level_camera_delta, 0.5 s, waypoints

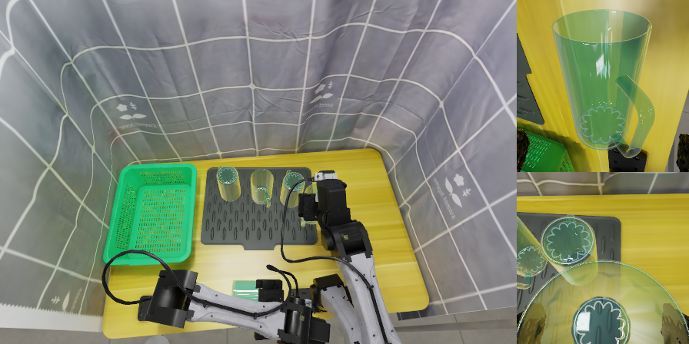R 164 763 347, -2 71 71, 100 0 4, 75. L 8 877 84, -24 91 34, -4 34 -94, 94. Camera 992, 0 87 49, 100 0 0

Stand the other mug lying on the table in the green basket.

R500502500500500500470 L485576528499497501500
